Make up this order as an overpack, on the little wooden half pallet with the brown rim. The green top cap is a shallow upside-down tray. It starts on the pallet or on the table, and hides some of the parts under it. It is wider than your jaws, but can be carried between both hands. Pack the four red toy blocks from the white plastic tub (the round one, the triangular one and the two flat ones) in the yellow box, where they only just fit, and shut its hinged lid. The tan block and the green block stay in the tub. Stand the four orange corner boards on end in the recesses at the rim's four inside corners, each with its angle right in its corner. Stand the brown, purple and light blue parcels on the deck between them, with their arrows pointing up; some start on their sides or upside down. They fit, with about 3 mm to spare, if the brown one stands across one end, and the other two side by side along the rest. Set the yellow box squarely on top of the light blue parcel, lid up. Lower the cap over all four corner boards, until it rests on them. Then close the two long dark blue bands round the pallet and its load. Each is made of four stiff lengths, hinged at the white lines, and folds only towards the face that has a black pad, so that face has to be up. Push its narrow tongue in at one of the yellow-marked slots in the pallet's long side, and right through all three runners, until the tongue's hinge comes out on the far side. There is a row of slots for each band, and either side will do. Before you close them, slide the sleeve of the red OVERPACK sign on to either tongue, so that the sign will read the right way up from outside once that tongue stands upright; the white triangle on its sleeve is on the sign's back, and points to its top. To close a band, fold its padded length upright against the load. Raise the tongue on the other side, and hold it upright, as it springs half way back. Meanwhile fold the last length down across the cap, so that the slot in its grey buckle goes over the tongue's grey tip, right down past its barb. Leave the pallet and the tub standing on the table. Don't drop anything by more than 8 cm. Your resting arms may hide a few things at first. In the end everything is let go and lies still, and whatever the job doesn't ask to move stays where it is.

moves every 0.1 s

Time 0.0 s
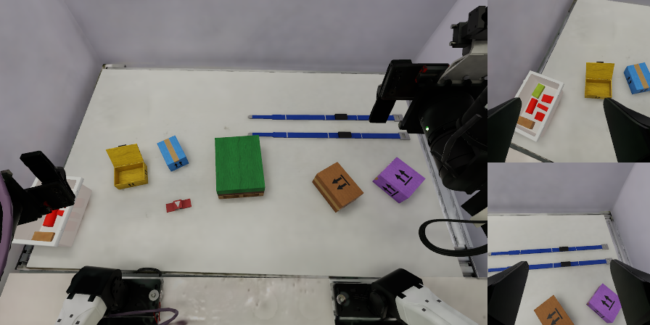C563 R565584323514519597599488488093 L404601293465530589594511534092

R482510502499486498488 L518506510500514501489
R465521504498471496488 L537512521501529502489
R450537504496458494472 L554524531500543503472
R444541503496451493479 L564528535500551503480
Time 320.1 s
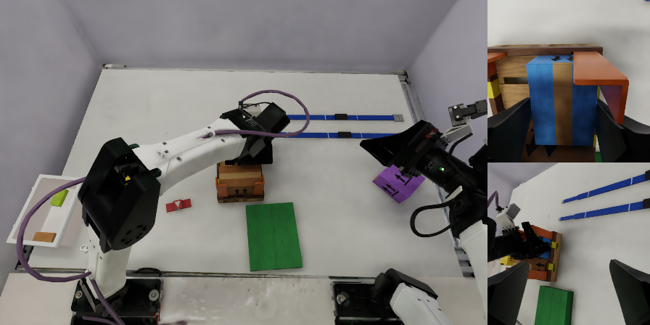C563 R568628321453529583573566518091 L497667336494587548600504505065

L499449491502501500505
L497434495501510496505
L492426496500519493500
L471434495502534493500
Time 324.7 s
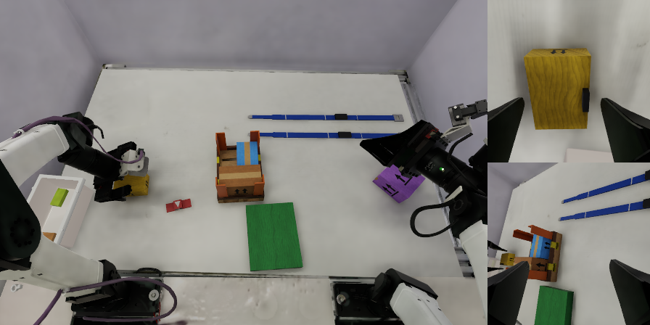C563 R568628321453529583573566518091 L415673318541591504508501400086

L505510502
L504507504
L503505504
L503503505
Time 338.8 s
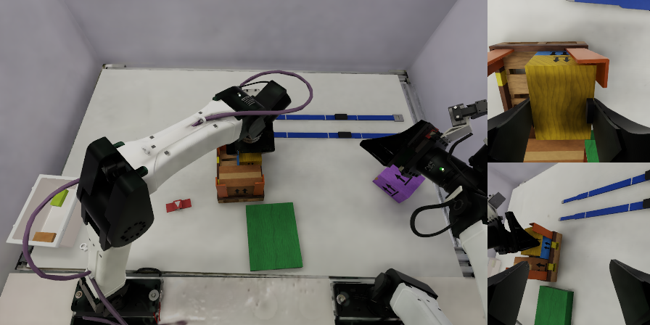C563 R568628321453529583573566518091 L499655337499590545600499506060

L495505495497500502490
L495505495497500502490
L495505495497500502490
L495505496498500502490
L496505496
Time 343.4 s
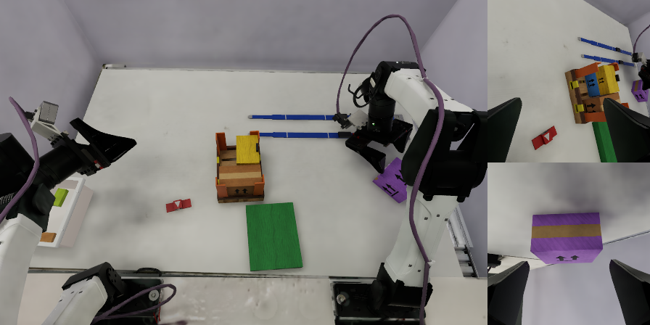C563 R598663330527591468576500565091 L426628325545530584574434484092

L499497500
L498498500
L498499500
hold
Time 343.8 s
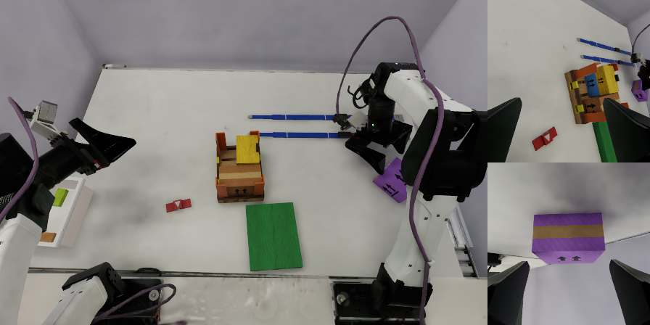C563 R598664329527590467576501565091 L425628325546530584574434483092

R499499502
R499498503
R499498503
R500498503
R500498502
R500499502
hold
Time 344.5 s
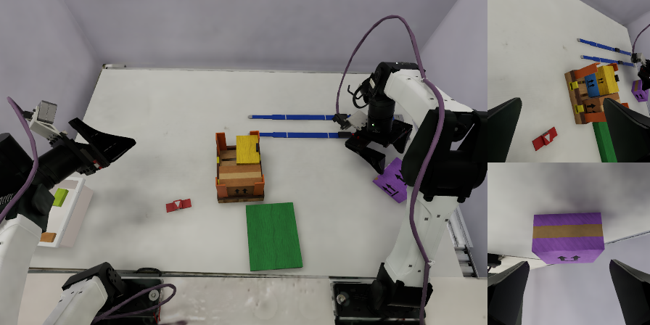C563 R598663330527591468576500565091 L425628325546529584574435483092

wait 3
R500503500
R499506499
R499509499
R499511497499499500500
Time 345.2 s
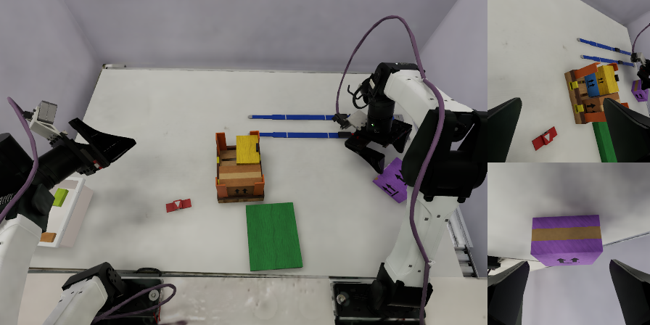C563 R598664330527591469576500565091 L425628325546530584574434483092

R499509497
R499506497
R500503498
R500503498
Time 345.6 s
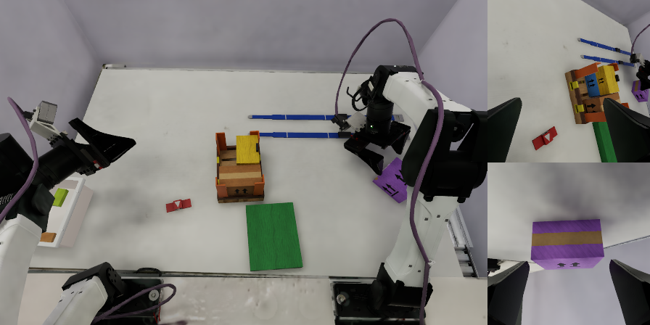C563 R598666330527591469576500565091 L425628325545530584574434484092

R499503497
R499502497
R500502497
hold
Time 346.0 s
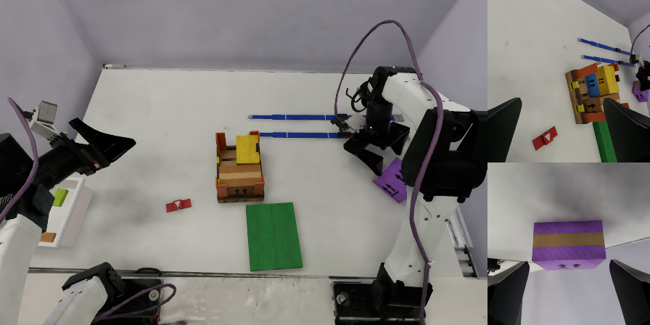C563 R598666329527591468575500566091 L425628325545530584574434484092

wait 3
R504501500500501500500
R507503500501502500500
R508508500
R507511499
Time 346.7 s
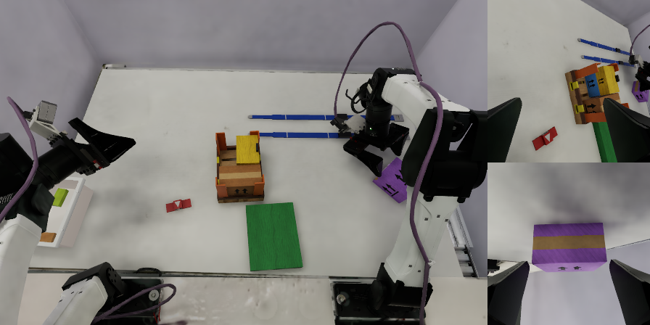C563 R598667329527591468575500566091 L425628325545530584574435484092

R507511499
R506508500
R505507499
R505508497
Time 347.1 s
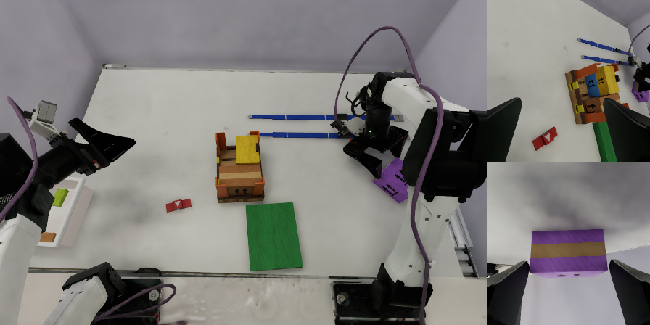C563 R598670329527591469575500566091 L425628325545530584574435484092

R505509495499500500500
R505507496
R505504499
R505502499
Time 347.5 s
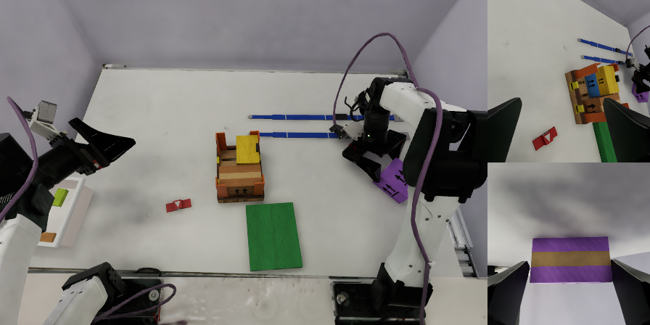C563 R598672327527591468575502567091 L425628325545530584574435484092

R505500500
R504499500
R504499500
R504498500
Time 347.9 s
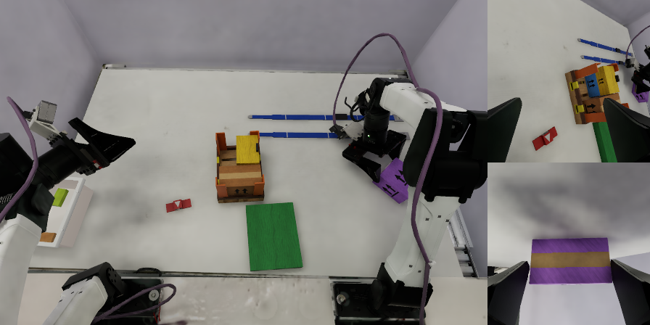C563 R599673327527591468575501566091 L425628325545530584574435484092

R504499500
R503499500
hold
hold
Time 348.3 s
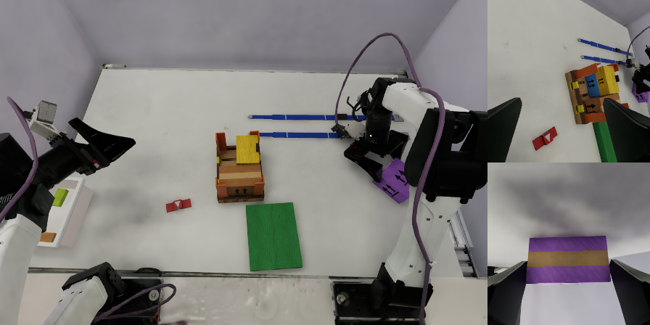C563 R600672327527591468575501566091 L425628325545530584574435484092

hold
hold
R500499501500500499484
R500499500500500499484
R500500500500500500488
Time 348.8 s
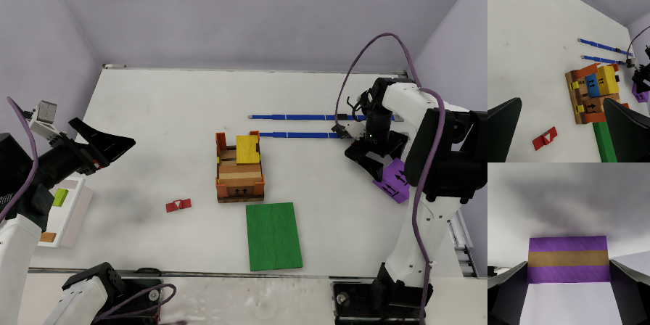C563 R600672327527591468575501566086 L425628325545530584574435484092

R500500501500500500491
R500500500500500500490
R500500500500500500490
R500493498499500500490
R500486496497500500490
R495472497498499501490
R490458498499498502490
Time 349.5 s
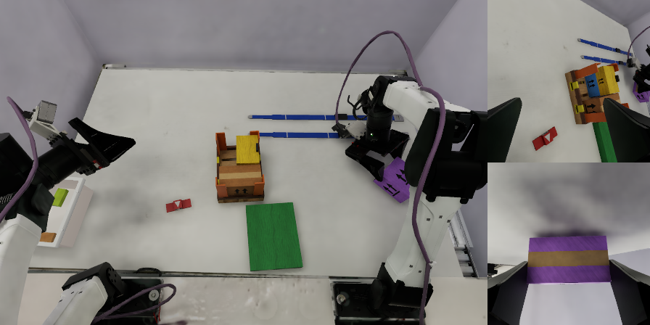C563 R600670327527591468575501566086 L425628325545530584574435484092

R478451501508497507490
R468449501516496512490
R462439500523494515490
R461431498526492515490
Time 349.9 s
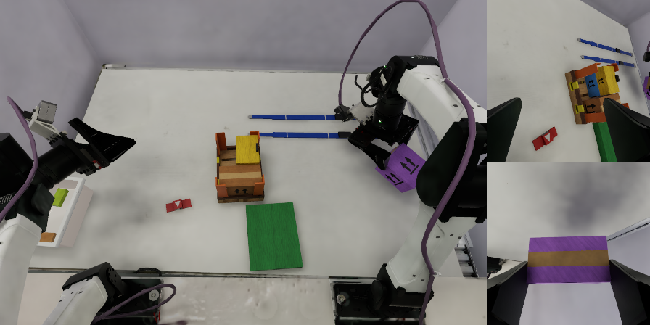C563 R593651329522597487573493568086 L425628325545530584574435484092

R462423501529491514490
R462419503530490514490
R453426500526487518490
R444431498522485521490
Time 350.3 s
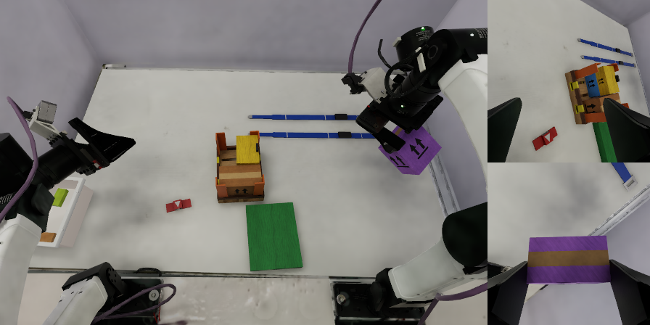C563 R584625328512597520568477569086 L425628325545530584574435484092

R426452498513480528490
R412470500506475533490
R400486507502471537490
R395493513501469539490
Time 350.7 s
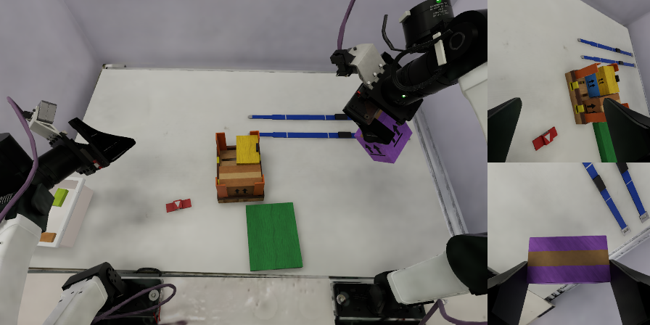C563 R563613327482593531557484581086 L425628325545530584574435484092

R393494514500469540490
R392494514499468540490
R392492513499468541490
R391488510499467542490
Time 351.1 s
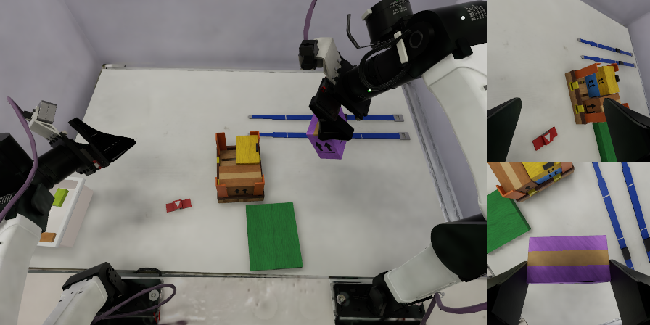C563 R536614329448583519536501593086 L425628325545530584574435484092

R391486510501468543490
R392483511502468543490
R397490513504472540490
R403498514506477537490
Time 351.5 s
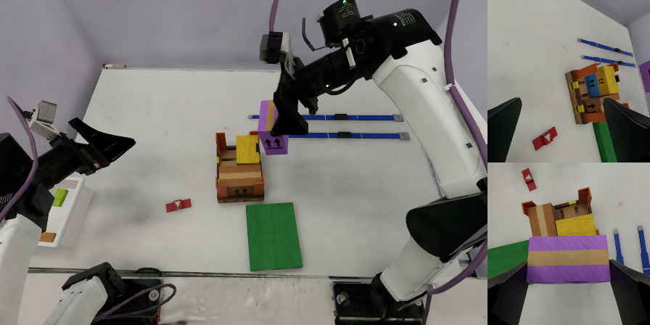C563 R509614332422563503509507599086 L425628325545530584574435484092

R419502511509482532490
R433505506510486527490
R454511502507490520490
R471515498504493515490
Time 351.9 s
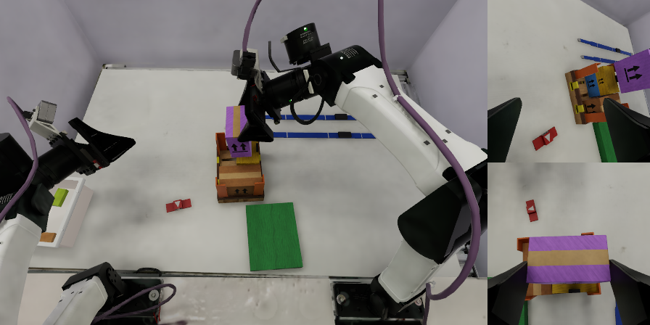C563 R494624334414551497499503600086 L425628325545530584574435484092

R482505497503494512490
R486492497503495511490
R487481499504495512490
R488480498503495511490
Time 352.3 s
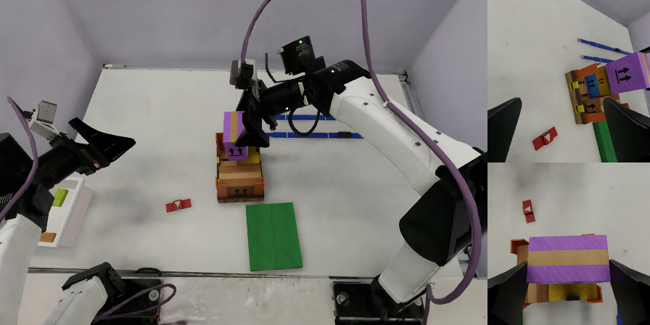C563 R492627334413549498499502600086 L425628325545530584574435484092

R489483496502495510490
R489486495501494509490
R491488495500495508490
R493491495500496506490
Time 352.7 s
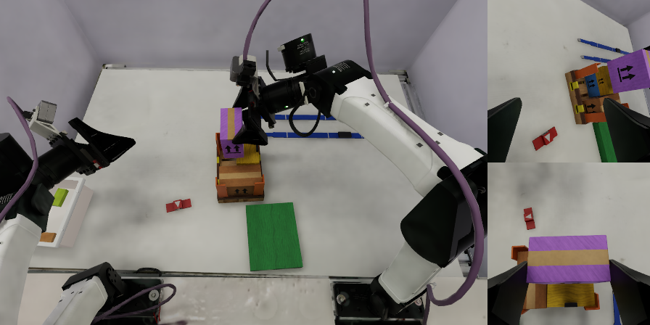C563 R491624334410544497496500600086 L425628325545530584574435484092

R495494496500497504490
R498497497
R499499498
hold
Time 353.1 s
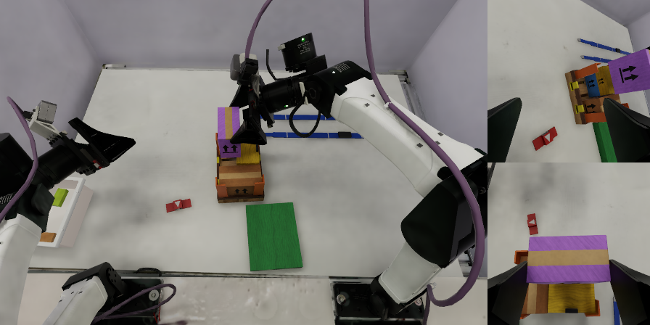C563 R489623333409541495494500600086 L425628325545530584574435484092

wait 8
R499505500
R498507500
R497509501499500499490
R495509503
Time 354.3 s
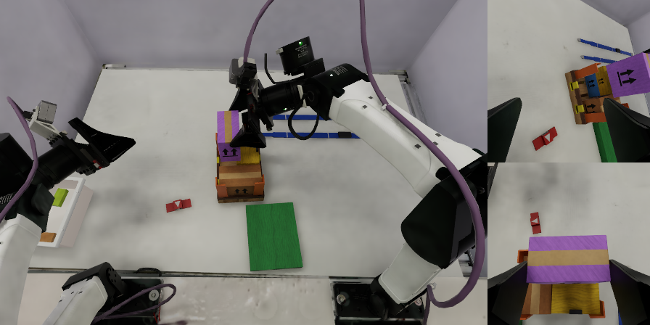C563 R489625332409542493493501600086 L425628325545530584574435484092

R494509505
R494511505500500500490
R495510505
R497509506
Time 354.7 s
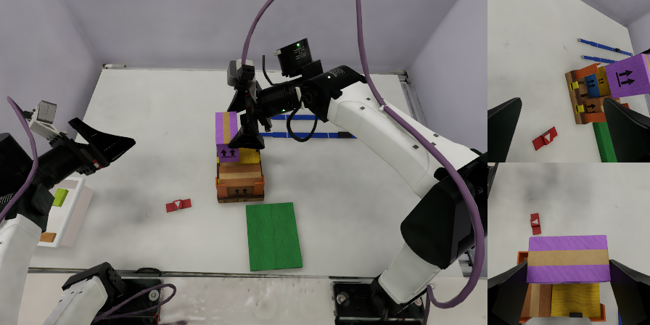C563 R488625332409541493493501600086 L425628325545530584574435484092

R497509507
R497509506
R497509506
R498509506
R498509506
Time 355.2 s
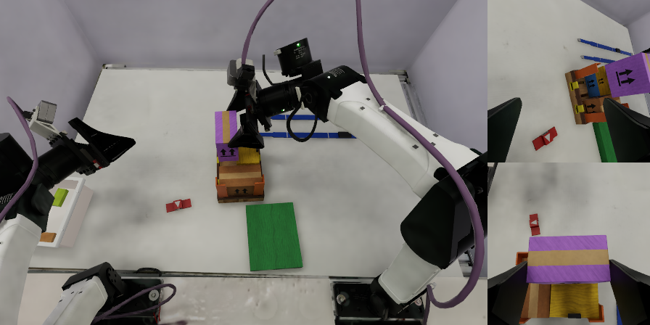C563 R488625332409541493493500600086 L425628325545530584574435484092

R498509505
R499508504
R500503502
R500499501
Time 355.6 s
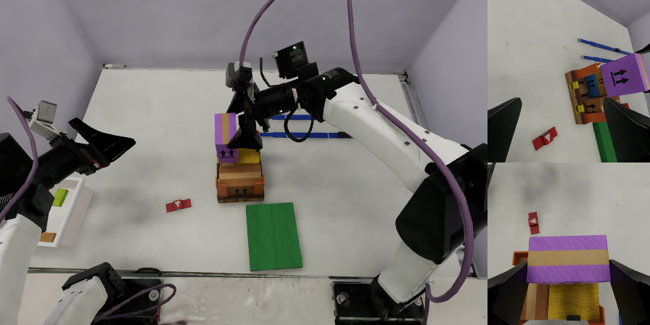C563 R487628333409542493493502600086 L425628325545530584574435484092

R500498501
R500498501
R500498501
R501498501
R501498501
R501498501
R500498500
R500498500
R500498500
R500498500
R500498500
R500498500
R500498500
R500498500
R499500501
R497503503
R496504504501500500490
R495507504
R495509504
R494511503
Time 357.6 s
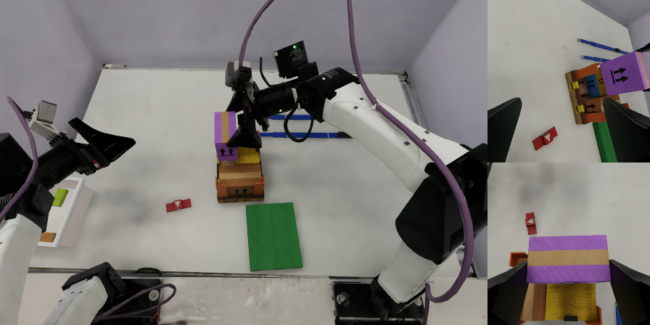C563 R487628334409542494493500600086 L425628325545530584574435484092

R495512502
R496512501
R497512500
R498512500
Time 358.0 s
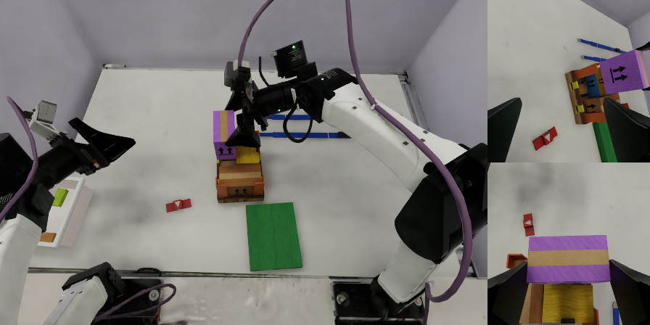C563 R486627334409541495493499600086 L425628325545530584574435484092

R498512499497500499490
R498513499497500499490
R498512499497500499490
R499510498
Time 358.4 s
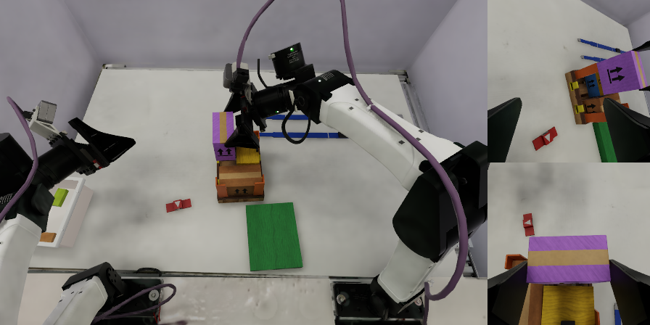C563 R486629335409541494493500600086 L425628325545530584574435484092

R500506499
R501506499
R502506498
R502506498
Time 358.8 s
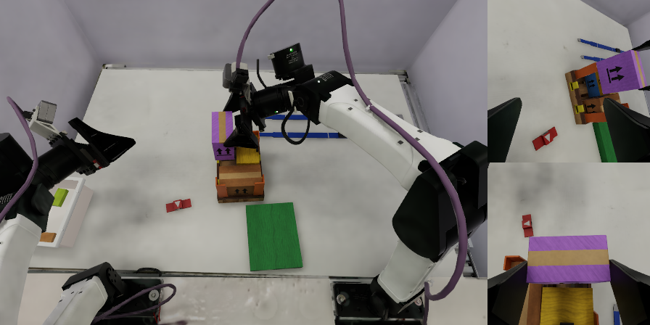C563 R485629335409541494493499600086 L425628325545530584574435484092

R502506498
R502506498498500498490
R502505498498500498490
R502505498498500498490
R502505498
R502505498
R502505498
R502505498
R502504498
R503499497497500498490
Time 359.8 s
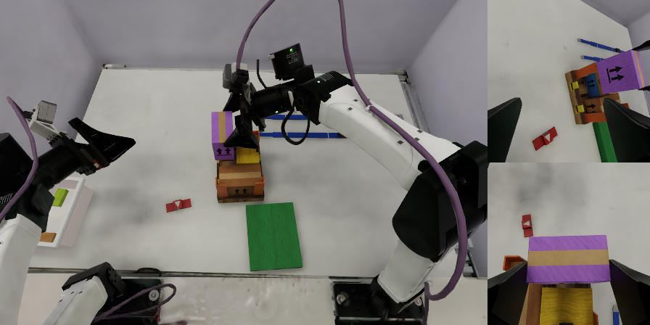C563 R485629335409540494493498600086 L425628325545530584574435484092

R503494496496500497490
R505486496496501498490
R505478496
R512479497500501500490
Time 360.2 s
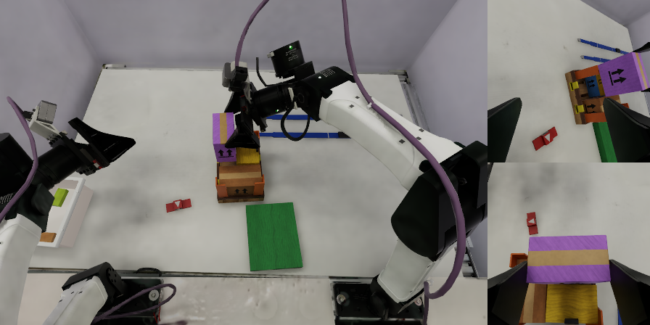C563 R486628333410543492493503600086 L425628325545530584574435484092

R518481497
R517483499503501501490
R512482502505501503490
R505481505508501505490
